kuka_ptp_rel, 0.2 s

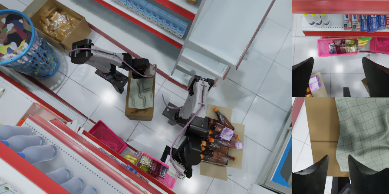R joints 123 63 25 -27 1 3, -105 -101 442, -20 36 -91, 87 48 0, 35. L joints 17 57 76 -52 13 10, 271 317 746, 85 1 -53, 0 -100 -2, 87. Camera 215 142 1619, -18 -11 -98, -53 85 0

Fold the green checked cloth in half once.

R: PTP_REL {A1 -0.30, A2 1.13, A3 0.15, A4 0.95, A5 -0.14, A6 -0.28}
